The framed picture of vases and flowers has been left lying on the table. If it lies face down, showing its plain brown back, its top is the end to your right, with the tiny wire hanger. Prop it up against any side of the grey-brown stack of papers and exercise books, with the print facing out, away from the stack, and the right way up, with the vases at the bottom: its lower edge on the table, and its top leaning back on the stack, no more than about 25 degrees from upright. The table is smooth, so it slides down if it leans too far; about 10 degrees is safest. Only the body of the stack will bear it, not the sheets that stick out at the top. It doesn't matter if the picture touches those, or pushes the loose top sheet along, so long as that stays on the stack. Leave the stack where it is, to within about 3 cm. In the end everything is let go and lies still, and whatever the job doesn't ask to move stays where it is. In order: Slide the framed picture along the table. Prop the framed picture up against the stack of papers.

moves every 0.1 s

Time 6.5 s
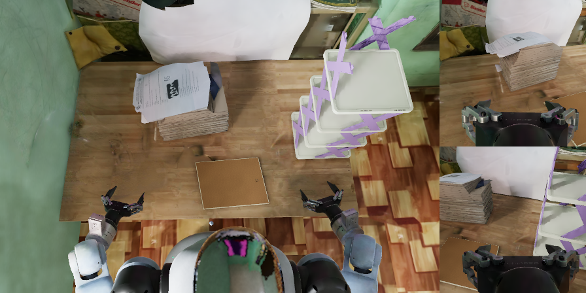C570 R588779317477559577595497530104e584741170 L423780312518558580598500478104e439743167

R490510508498501504491
R480520515496502508491
R469531525493503512478e518522526
R463539530491505514483e543512531
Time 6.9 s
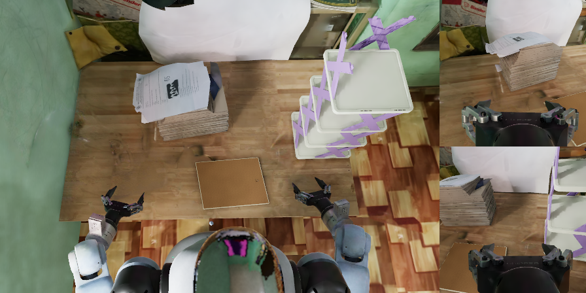C570 R579788325474561575596512524087e589747178 L423780312518558580598500478104e439743167

R459543531490506513468
R460547528489507512476
R461548528488509512462
R463548529487512511473e513528553
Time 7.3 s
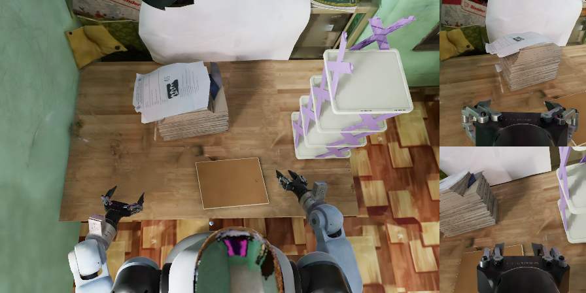C570 R564806337472567569594532507048e602754195 L423780312518558580598500478104e439743167

R465548530486513510463e497534554
R465548531486514510476
R466549532485515510475
R465549532484515510486e458534552
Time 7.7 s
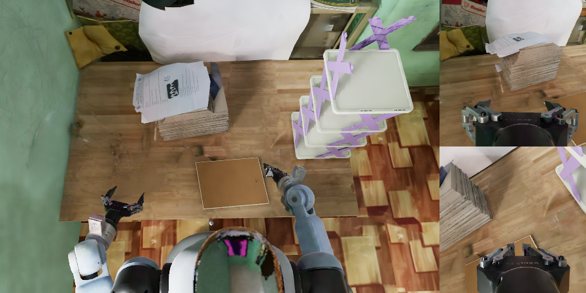C570 R551825349475577559587544479011e592768215 L423780312518558580598500478104e439743167

R469549532484514509485e460527554
R469551531484513510492
R470552531483512510500
R470552530481511510500e472507563
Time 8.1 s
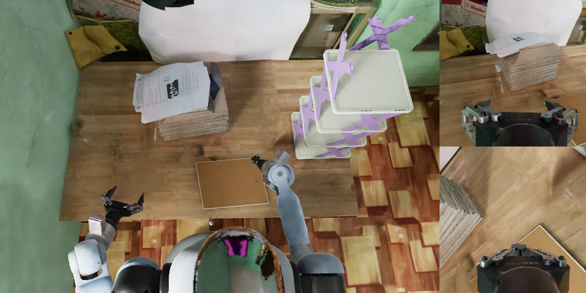C570 R538844362472585545574549454000e577776237 L423780312518558580598500478104e439743167

R475545526484508509500e487500559
R482539522487505507500
R486530513490503505500
R489520510493502504500e503494530
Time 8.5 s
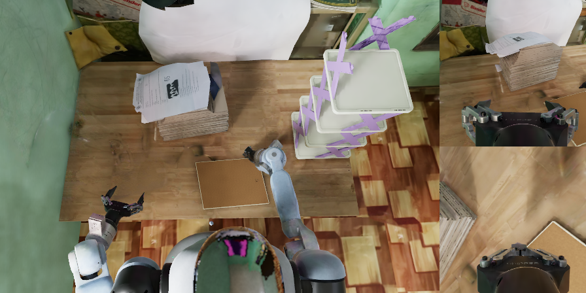C570 R530857370466588533565548441000e572776255 L423780312518558580598500478104e439743167

R496510504496501502500e509495517
R503505501
R500502499
hold
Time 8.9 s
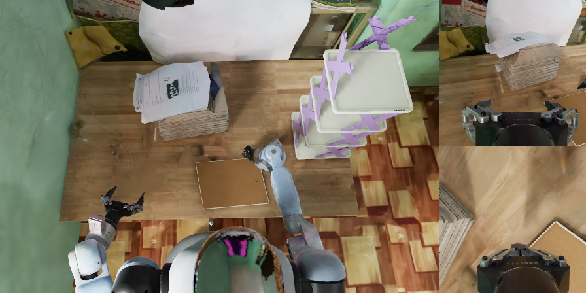C570 R530859371465588531565547439000e574775259 L423780312518558580598500478104e439743167

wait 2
R500506500
R500512500
R501516498
R501516496e518495506
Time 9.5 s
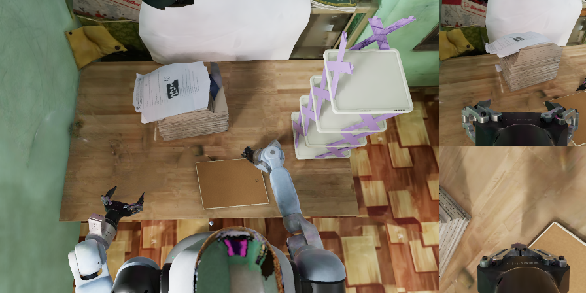C570 R530863371465588531564547439000e575774259 L423780312518558580598500478104e439743167

R501511489e525495499
R506507482
R502501474500501500500
R503500468500503500500
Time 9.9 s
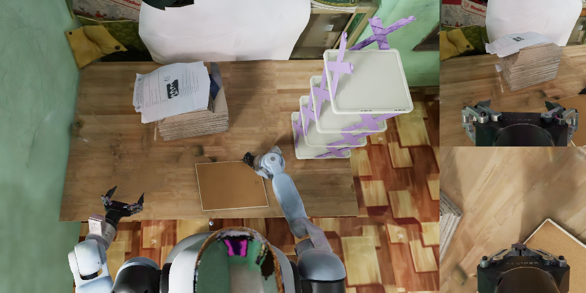C570 R531865364466588532563547438000e582774254 L423780312518558580598500478104e439743167

R506501463500504500500e524498468
R507501462500504500500e527496469
R508502461500503499500
R505501460499503500500
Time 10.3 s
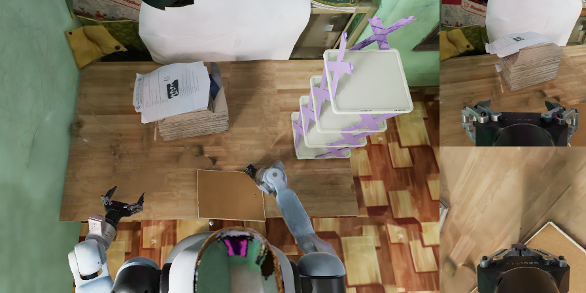C570 R534865350468588534559547435000e589773241 L423780312518558580598500478104e439743167

R508500465499503500500
R509498471
R507492477500502500500
R506486481
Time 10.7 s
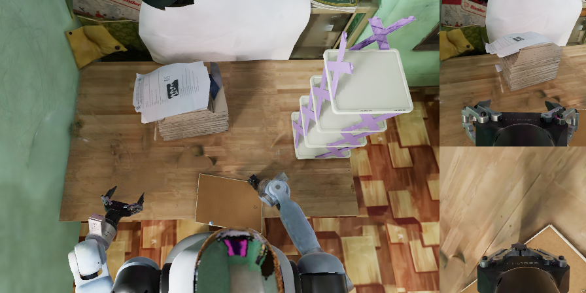C570 R537864339470589535557546432000e594771230 L423780312518558580598500478104e439743167

R512476483504499504514
R520470484508497507507
R530471478510496509511
R530473473511495511506
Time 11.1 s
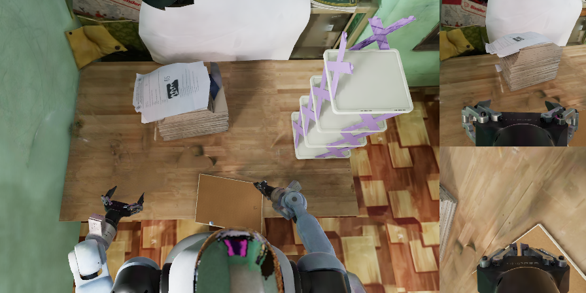C570 R545853331458580543554560441009e605762217 L423780312518558580598500478104e439743167

R532483466510496511515
R530490462510498511512
R526500456508499510519
R525508451506500509514e519468476
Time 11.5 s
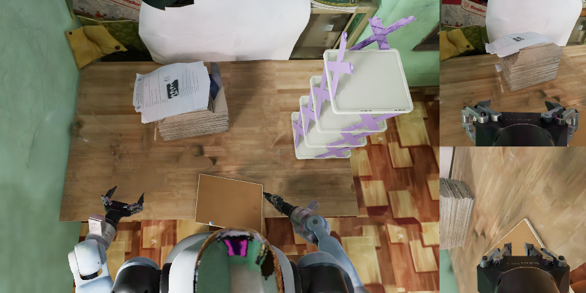C570 R554847317445564553544577454028e615749203 L423780312518558580598500478104e439743167

R520513450506501509517e512475481
R516518448506501509510
R510523447506501509510
R508526449507501508506
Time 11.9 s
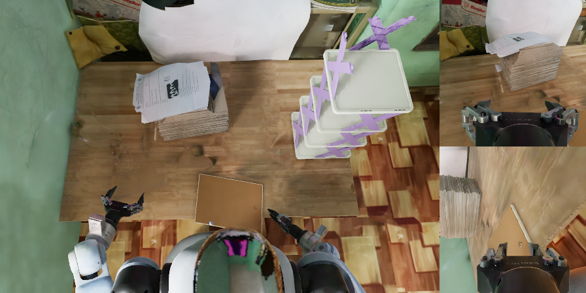C570 R559852299437548561533587464043e616744197 L423780312518558580598500478104e439743167

R504526453508500508500
R503526457508499508500
R502523468508498507500
R502520474506498505500
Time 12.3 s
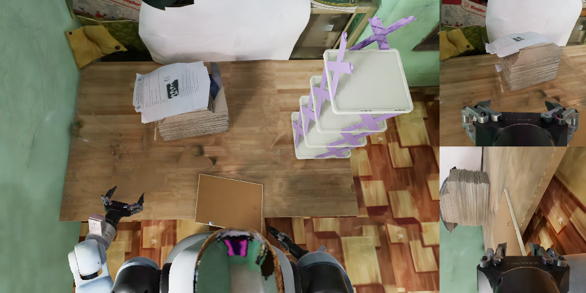C570 R558859284431532565523595477045e610751199 L423780312518558580598500478104e439743167

R502514484504498503500
R502511488503499502500
R501505495
R500504497
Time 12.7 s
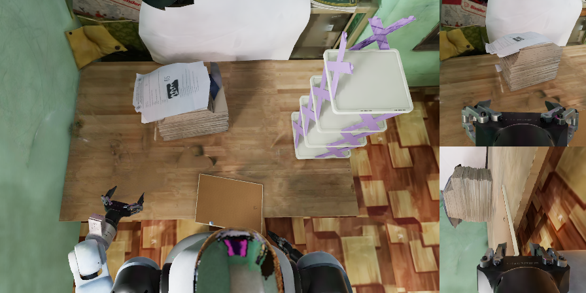C570 R558862280429528565521596481045e607756203 L423780312518558580598500478104e439743167

hold
hold
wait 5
R487500508503501503500
R475501515506502506500
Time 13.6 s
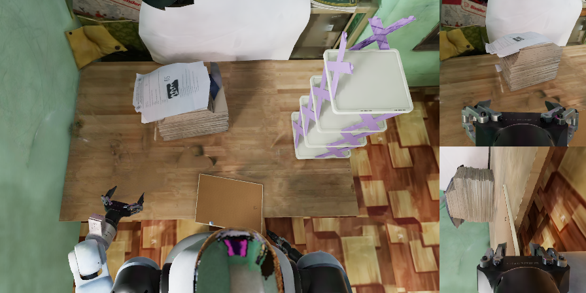C570 R555862282429524566518597484045e605758204 L423780312518558580598500478104e439743167

R469503521506501507490
R473505522505501506490
R482504520504501504487
R486504514502500502492
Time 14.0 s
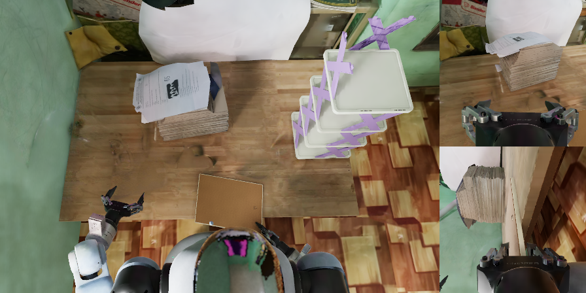C570 R544863290428513568510599491033e596766212 L423780312518558580598500478104e439743167

R496503506501500500465
R499500502500500500468
R500498499500500500480
R501498498499500500488
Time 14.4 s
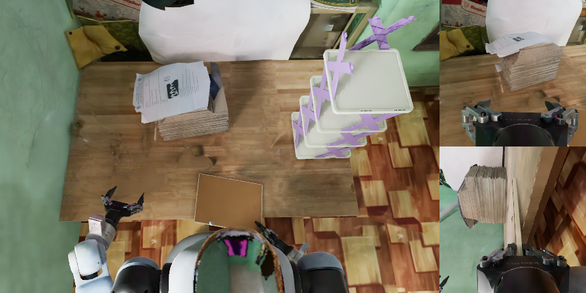C570 R543862291428511569509599493013e595767212 L423780312518558580598500478104e439743167

R502490499498500499488
R501483499498500498489
R500469500498500498490
R498459501498500498490
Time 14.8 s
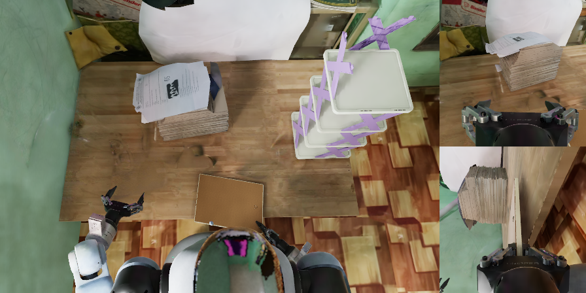C570 R544854291429516568512599489011e601760204 L423780312518558580598500478104e439743167

R497459503
R496465503500499499491
R498480502500499499492e504488485
R498487503501500501492e498496492
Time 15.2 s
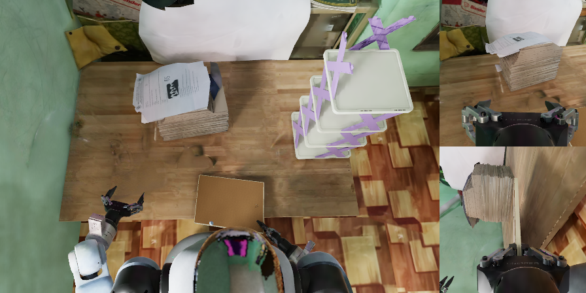C570 R543845291428519567514598488009e607752196 L423780312518558580598500478104e439743167

R499494504501501501492
R499496502
R499496502
R499496502
R499496502
R499496502
R499497502
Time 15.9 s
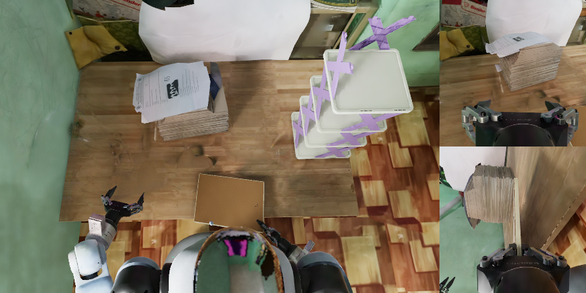C570 R543844292429518568514598488009e606752195 L423780312518558580598500478104e439743167

R500498501
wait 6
R502486508500499495492
R504473515501498489492
R505454526503497483492
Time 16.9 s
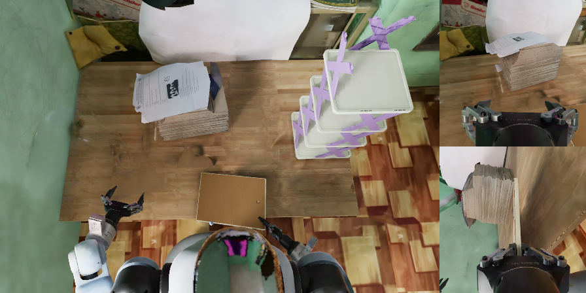C570 R545839295430527566526596487009e611745193 L423780312518558580598500478104e439743167

R503444532504496480492
R502436536505496480492
R502437538505496480492e518470494
R502441539504496480492e514479500
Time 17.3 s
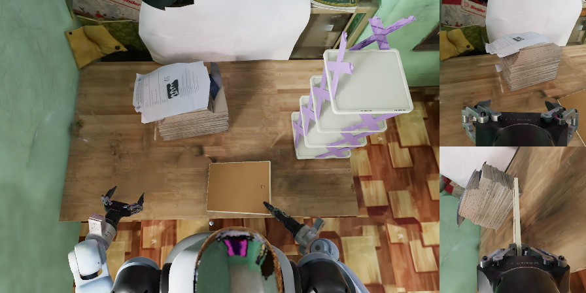C570 R548819309438546564554584492009e621732190 L423780312518558580598500478104e439743167

R503443542503497479492
R502447546503497479492
R500450548504497480492
R500455552504497481492
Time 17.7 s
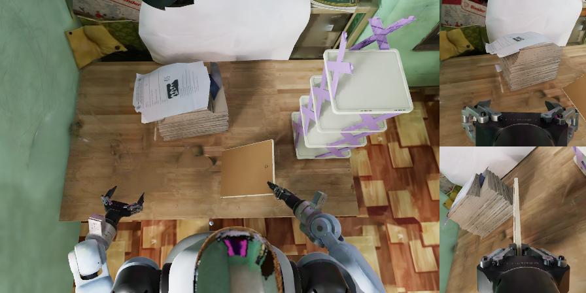C570 R551801326453562562577564495009e627732200 L423780312518558580598500478104e439743167

R500459553503498482492
R498465554503498483492
R496470554502498484492e510518577
R494477553502498485492e505514581
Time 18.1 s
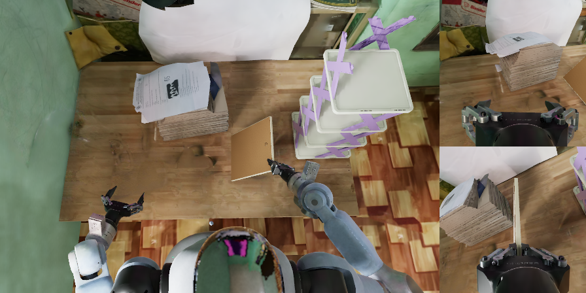C570 R550790346467571562590544498009e630742225 L423780312518558580598500478104e439743167

R496482554502498485492
R493488553501499487492
R491490554502499488492e480513569
R488494555502498488492e480504570
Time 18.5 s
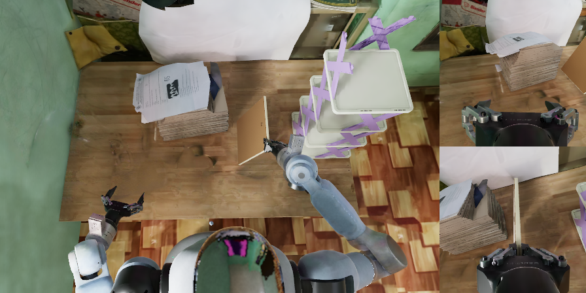C570 R546786366478576561596527502009e624749254 L423780312518558580598500478104e439743167

R487496556501498487492
R481499558501497487492
R478501560502496487492e472485569
R476505560502496486492e475472568
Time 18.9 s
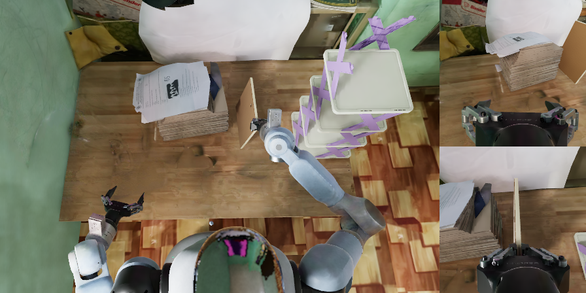C570 R537786387487578561599510509009e612747280 L423780312518558580598500478104e439743167

R474506561503495486492
R471507555503495487492
R473509549503495488492e465474546
R477512536503497491492e471478535
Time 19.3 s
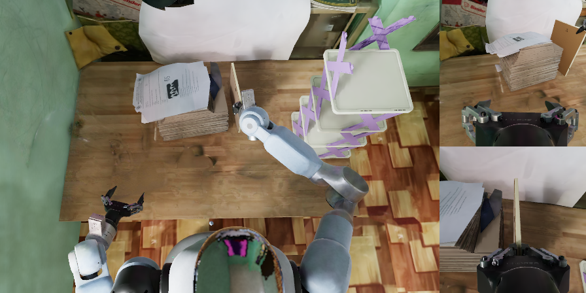C570 R523790406493578563598494518009e599738300 L423780312518558580598500478104e439743167

R481513528503499493492
R486514514501500495492
R489513505
R496509503e498487509
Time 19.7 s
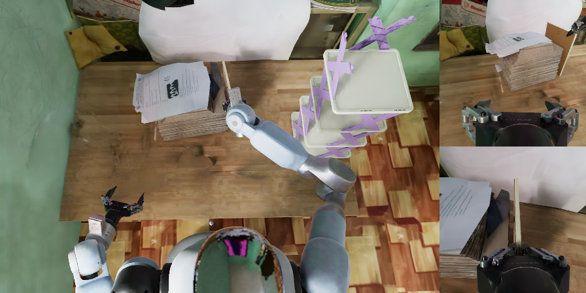C570 R515795410495578563598490519009e592736306 L423780312518558580598500478104e439743167

R499507502e502481511
R504500505
R507498506
R506498505
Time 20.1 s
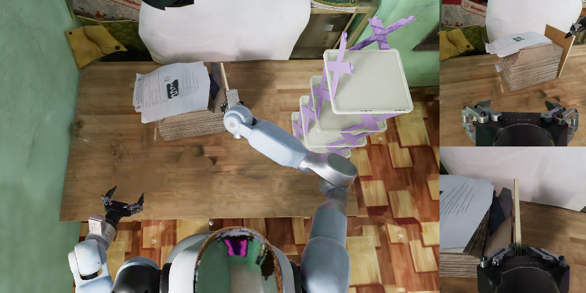C570 R514797410495578563598490520009e592732309 L423780312518558580598500478104e439743167

R506498505
R506498504
R504498503
R504498503
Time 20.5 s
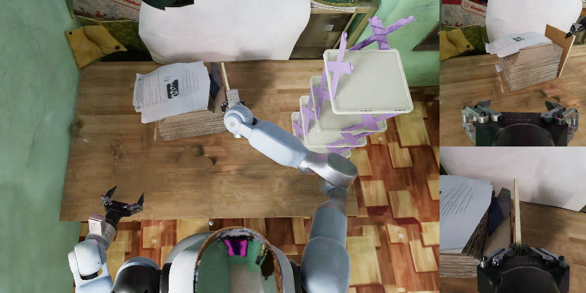C570 R515797410496577563598489519009e592732309 L423780312518558580598500478104e439743167

R503498503
R503498503
R504498503
R504498503
R503498503
R503498503
R503498503
R504498503
R504498503
R503498502
R503499502
R503499502
R502499502
R502499502
R503499502
R503499502
R502499502
R502499502
R502499502501500500508
R502500502
R503501501500500500520e504486506
R502502500500500500520e504482508
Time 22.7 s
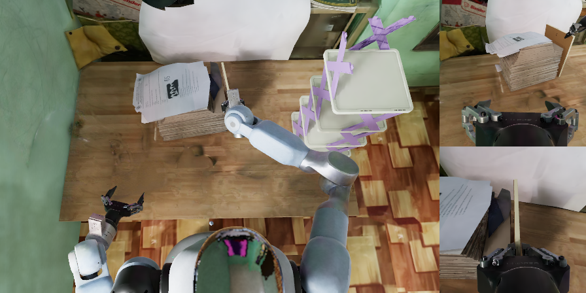C570 R515796411495577564598490519018e593729310 L423780312518558580598500478104e439743167

R503499502501500498535
R502500500500500499524
R501494496499500499515e503486505
R501488494499500500505e506481506
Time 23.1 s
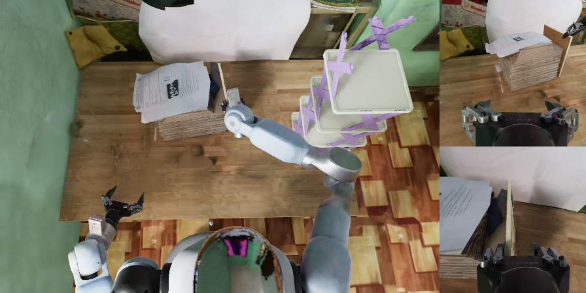C570 R515794410496577563598490519047e594725311 L423780312518558580598500478104e439743167

R501476493
R501473489
R499469483502499500500
R499467481503498501500e518482498
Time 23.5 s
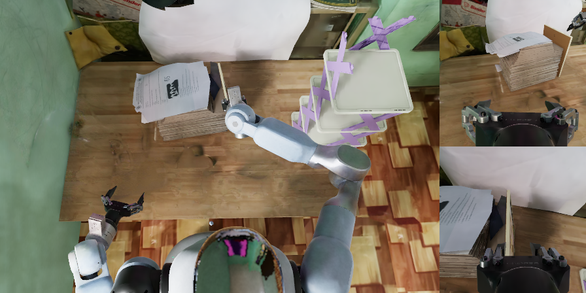C570 R515783406495576565598490519048e599719311 L423780312518558580598500478104e439743167

R499468469507496505510e531484489
R500465462511494507510
R499478460508493506511
R496484467506494505506
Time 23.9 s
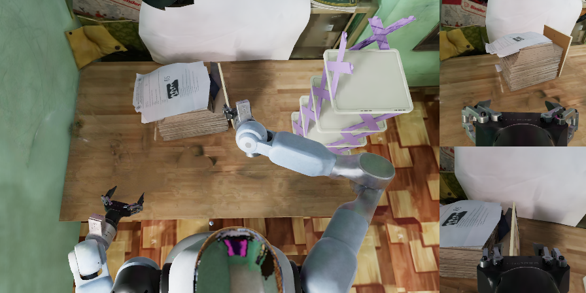C570 R515770394485566574597495524059e611715305 L423780312518558580598500478104e439743167

R499493482503497503500
R499501492
R500503498
R501503499
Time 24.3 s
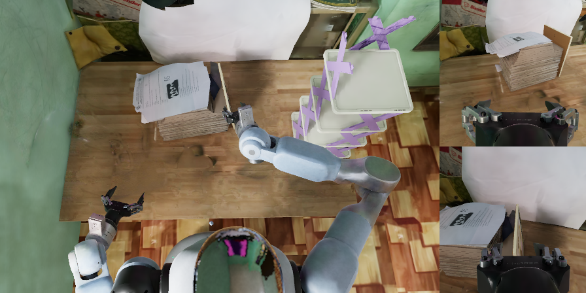C570 R515768391482564575597497526061e614715303 L423780312518558580598500478104e439743167

R501503499
R501503499
R501503499
R501502499
R501502499
hold
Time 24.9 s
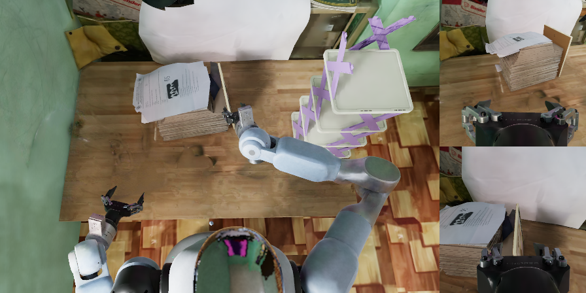C570 R515769391482565574597497526061e614716303 L423780312518558580598500478104e439743167

hold
hold
hold
hold
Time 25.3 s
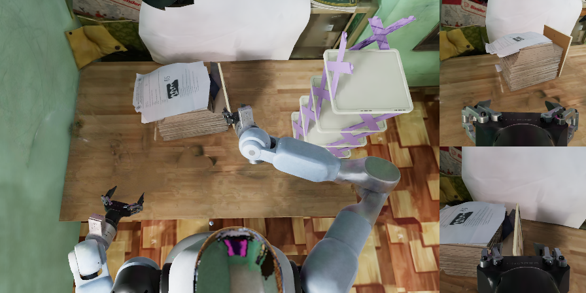C570 R515769391482565574597497526061e614716303 L423780312518558580598500478104e439743167

hold
hold
hold
hold
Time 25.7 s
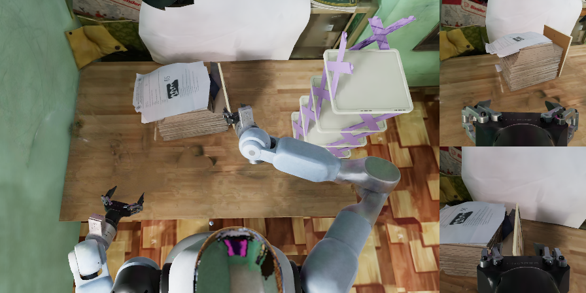C570 R515769391482565574597497526061e614716303 L423780312518558580598500478104e439743167

hold
hold
hold
